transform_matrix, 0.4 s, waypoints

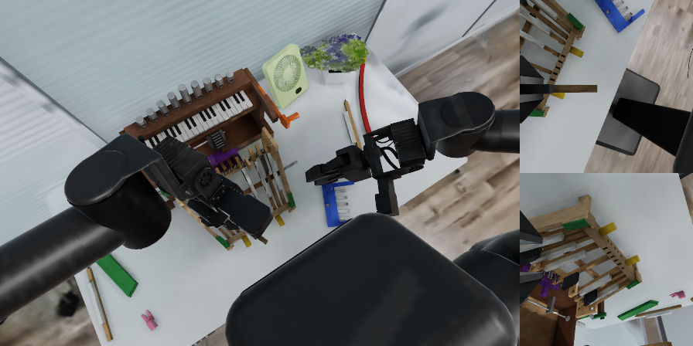R 262 -189 200, 30 69 -66, 37 56 74, 28. L 261 24 275, -34 -14 -93, -39 92 1, 9. Camera 163 28 848, 26 -16 -95, -52 -85 0
right matrix: -0.878 0.375 0.298 0.262 0.470 0.555 0.687 -0.189 0.092 0.743 -0.663 0.200; gripper: 0.028
left matrix: -0.854 -0.393 -0.341 0.261 -0.369 0.919 -0.136 0.024 0.367 0.010 -0.930 0.275; gripper: 0.009

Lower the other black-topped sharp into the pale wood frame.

right matrix: -0.891 0.405 0.207 0.275 0.452 0.739 0.500 -0.274 0.049 0.539 -0.841 0.169; gripper: 0.029
left matrix: -0.636 -0.731 -0.247 0.288 -0.728 0.675 -0.120 0.010 0.254 0.104 -0.962 0.273; gripper: 0.000
